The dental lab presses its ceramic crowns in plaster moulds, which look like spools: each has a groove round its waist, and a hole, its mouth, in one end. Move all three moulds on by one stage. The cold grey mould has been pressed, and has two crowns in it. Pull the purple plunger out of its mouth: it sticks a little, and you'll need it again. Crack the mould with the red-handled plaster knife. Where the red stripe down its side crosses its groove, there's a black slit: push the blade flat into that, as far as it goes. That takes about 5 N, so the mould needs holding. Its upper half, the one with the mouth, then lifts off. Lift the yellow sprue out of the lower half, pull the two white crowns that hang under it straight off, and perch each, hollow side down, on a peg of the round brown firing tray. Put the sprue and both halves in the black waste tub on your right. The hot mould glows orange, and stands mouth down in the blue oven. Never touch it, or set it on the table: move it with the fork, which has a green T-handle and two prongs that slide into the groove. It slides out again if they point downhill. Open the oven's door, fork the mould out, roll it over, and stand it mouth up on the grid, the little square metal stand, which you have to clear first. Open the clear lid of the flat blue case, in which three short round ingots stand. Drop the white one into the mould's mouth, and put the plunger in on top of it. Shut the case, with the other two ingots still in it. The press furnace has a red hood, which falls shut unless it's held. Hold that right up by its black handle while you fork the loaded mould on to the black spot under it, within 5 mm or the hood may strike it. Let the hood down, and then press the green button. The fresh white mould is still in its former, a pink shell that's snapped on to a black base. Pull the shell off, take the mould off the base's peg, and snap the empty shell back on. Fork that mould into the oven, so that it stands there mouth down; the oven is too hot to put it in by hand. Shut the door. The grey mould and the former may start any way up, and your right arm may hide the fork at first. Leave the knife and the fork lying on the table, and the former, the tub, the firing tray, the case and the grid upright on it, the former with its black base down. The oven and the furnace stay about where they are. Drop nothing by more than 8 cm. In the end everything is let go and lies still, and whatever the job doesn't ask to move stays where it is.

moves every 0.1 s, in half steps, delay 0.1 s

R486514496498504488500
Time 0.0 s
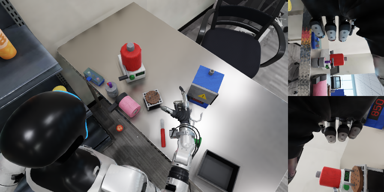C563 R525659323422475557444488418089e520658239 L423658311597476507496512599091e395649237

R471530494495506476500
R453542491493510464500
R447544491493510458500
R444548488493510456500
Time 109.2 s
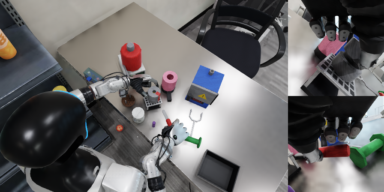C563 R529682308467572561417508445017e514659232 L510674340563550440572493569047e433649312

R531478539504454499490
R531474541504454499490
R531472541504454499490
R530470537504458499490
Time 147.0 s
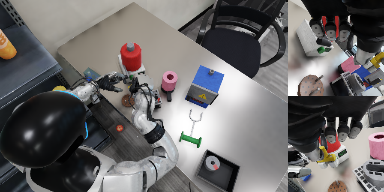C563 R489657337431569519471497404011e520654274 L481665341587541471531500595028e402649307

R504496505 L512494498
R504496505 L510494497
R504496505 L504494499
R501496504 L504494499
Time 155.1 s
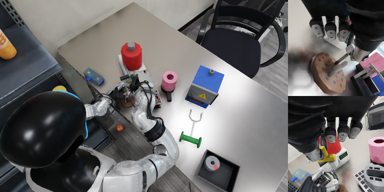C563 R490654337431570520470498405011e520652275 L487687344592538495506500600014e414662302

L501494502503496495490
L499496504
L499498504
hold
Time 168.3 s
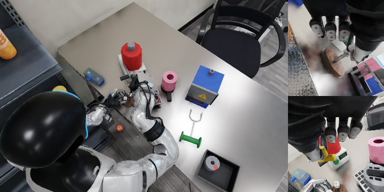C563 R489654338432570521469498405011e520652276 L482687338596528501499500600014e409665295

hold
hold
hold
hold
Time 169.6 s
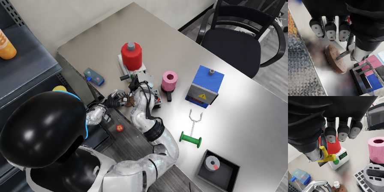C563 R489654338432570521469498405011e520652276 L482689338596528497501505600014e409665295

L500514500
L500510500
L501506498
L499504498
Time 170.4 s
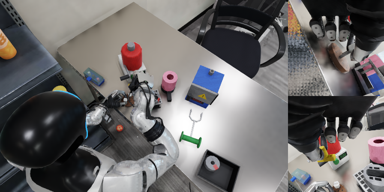C563 R489654338432570521469498405011e520652276 L482690338596527498501504600018e409665295

hold
hold
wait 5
R516504483500502500491 L500486500
R531510465500506500491 L500470500
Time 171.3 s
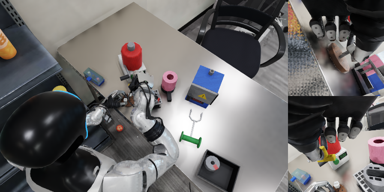C563 R490654337432570521469498405011e521652273 L481690338596528497502504600018e408665295

R545510449500508500491 L494446502504500501500
R548508444502510501491 L491426505508500500500
R551506440502510501491 L487416506511502501500
R551506442504510501491 L476424503516502504500
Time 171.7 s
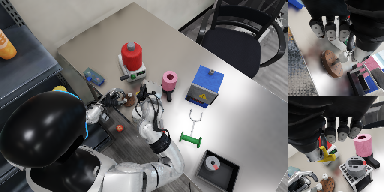C563 R499658327434571525462496408011e524654262 L479682338595531497502502600018e405662296

R551504442504508501491 L463432503523502506500
R551504442504508501491 L456438501526504509500
R538498459504506499491 L467452502521502506500
R538498461506506498491 L468454504523502506500
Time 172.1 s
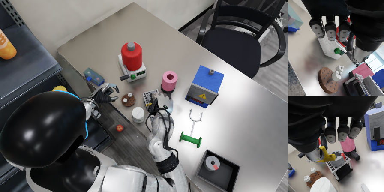C563 R508660317435570529456496410011e525655247 L472673337593538499505492600018e398656297

R544504453504508499491 L461454504525504507500
R553512440502510499491 L451448505530504510500
R538502459504506501491 L467454502524504503500
R538502459504506501491 L470454503524504503500
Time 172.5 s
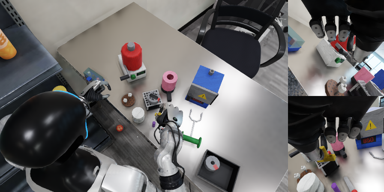C563 R517662308438571533451498413011e522655234 L464668337590545502508481598018e391648296

R544508453502508501491 L464452505526504504500
R555516439501512502491 L453446504530504510500
R541508458502508501491 L470454503525504505500
R543508455502508501491 L478472505521504502500
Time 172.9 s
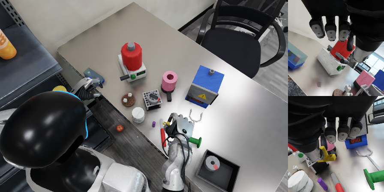C563 R524663300440571538446499416011e517653225 L457663337586550505512470595018e386640294

R547512450501508502491 L481494506517502501500
R556518437499512502491 L473506508520502504500
R542510454501508502491 L480504508516500504500
R542510452501510502491 L489500505511500501500
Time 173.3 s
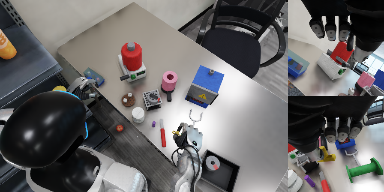C563 R533665292442571541442500419011e513651219 L454664337585551508514463592018e384637292

R546514446501510502491 L495494506506500500500
R555518435499514504491 L496494507
R543512449501510504491 L496494507
R543512449501510504491 L496496507
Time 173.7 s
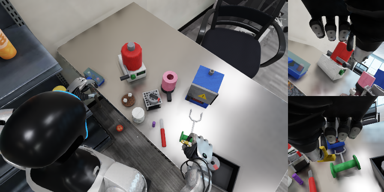C563 R540668284445571544437500422011e511649216 L454664337585551508514462591018e384636292

R547514442501512502491 L496494507
R557516432499514502491 L497494505
R544510447501510502491 L499494504
R544510445501510502491
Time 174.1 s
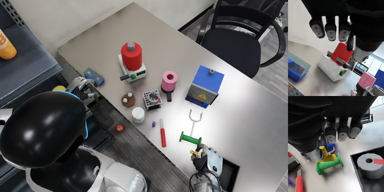C563 R548670275447570547433500425011e511647214 L453663337585551509514461591018e384636292

R548510439501512502491
R553512435501514502491
R544508447501512502491
R535510456501510502491
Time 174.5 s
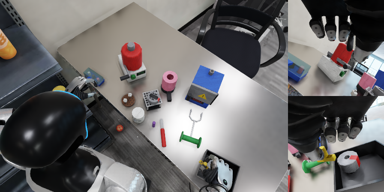C563 R556673267449570550429499429011e512646215 L453663337585551509514461591018e384636292

R529512464501508502491
R525512467500508500491
R522512470500506500491
R517510474
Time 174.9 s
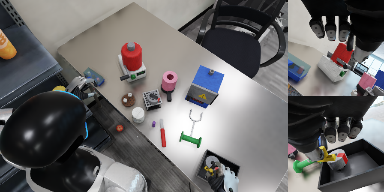C563 R559676263450570552427499431011e514646216 L453663337585551509514461591018e384636292

R511510482
R506512486
R503514489
R501516489
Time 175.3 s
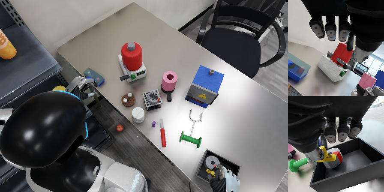C563 R561678262451570552427500431011e516647217 L453663337585551509514461591018e384636292

R501516489
R501510489
R500506487
R501502489
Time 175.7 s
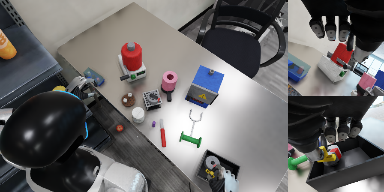C563 R561679262451570552427500431011e516647218 L453663337585551509514460591018e384636292

R501500489
R499500490
R499500490
R500500492
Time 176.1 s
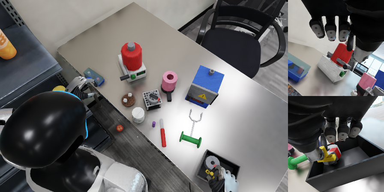C563 R561680261451570552427499432011e516647218 L453663337585551509514460591018e384636292

R501498496
hold
hold
hold
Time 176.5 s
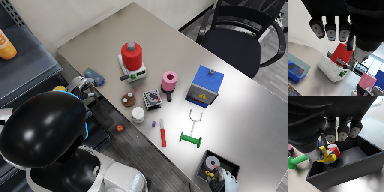C563 R561680261451570552427499432011e516647217 L453663337585551509514460591018e384636292

R500500500500502500519
R500500500500502500519
R500500500500500500513
hold
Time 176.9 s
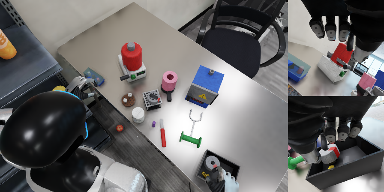C563 R561680260451570553426499433023e515647217 L453663337585551509514460591018e384636292

hold
hold
hold
R501480502
R501460502
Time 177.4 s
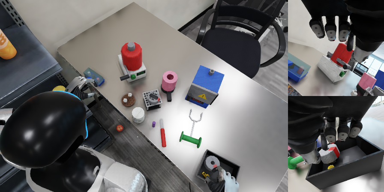C563 R561679260451570552426499432023e515646217 L453663337585551509514460591018e384636292

R487454525498494494505
R473456548497486490505
R468470552497486490500
R465484555495484489509
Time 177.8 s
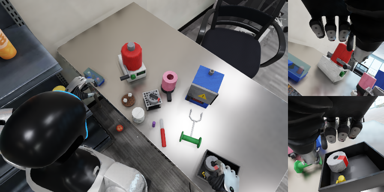C563 R557672266451572548431501427026e514645215 L453663337585551509514460591018e384636292

R460496560495484489509
R454502568491480486506
R465504550495486489500
R465504550493486490508
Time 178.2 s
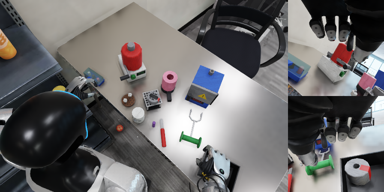C563 R551671277451577541440504420034e514647216 L453663337585551509514460591018e384636292

R463504557492484488508
R457502570491480486505
R466504552492484488500
R465504550492484488509
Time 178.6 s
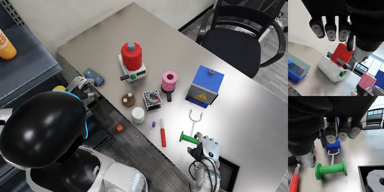C563 R544670287452581534448505415040e516649220 L453663337585551509514460591019e384636292

R463504555491482486509
R457502570493480483505
R468504552494486487500
R465504550492486488509
